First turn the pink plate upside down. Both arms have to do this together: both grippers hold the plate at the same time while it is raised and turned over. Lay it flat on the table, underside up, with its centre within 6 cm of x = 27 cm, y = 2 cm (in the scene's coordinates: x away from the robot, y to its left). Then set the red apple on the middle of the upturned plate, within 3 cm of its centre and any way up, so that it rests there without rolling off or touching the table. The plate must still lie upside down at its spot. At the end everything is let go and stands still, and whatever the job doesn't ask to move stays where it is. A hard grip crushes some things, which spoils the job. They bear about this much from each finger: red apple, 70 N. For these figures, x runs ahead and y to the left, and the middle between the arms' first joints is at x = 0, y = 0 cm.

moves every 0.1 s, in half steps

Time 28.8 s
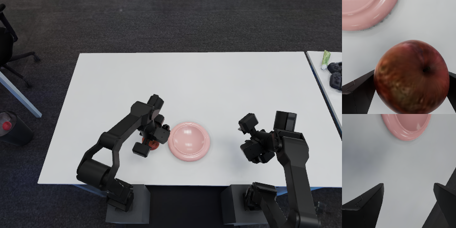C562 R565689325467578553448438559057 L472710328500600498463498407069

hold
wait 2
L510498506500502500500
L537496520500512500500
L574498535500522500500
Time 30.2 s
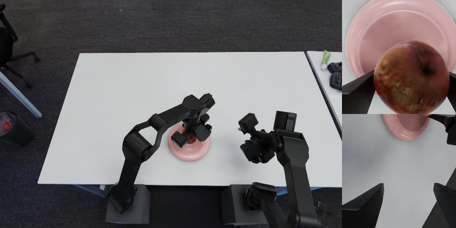C562 R565689325467578553448438559057 L514715338500600498431498427069

hold
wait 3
L502506503
L504508507
L503516505
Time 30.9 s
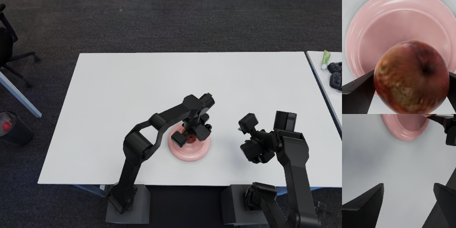C562 R565689325467578553448438559057 L514716338499600498431498427069

L502518503
L500518500
L500516500
L498510501
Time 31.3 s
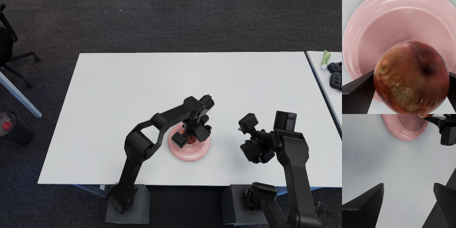C562 R565689325467578553448438559057 L514719339500600498432499427069

hold
L500502500500500500518
L500502500500500500518
L499502498498500501511
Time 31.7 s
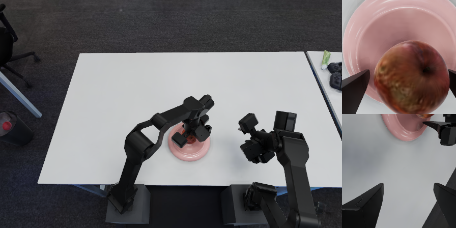C562 R565689325467578553448438559057 L514719339500600499431499427089

hold
hold
hold
hold
L500476500
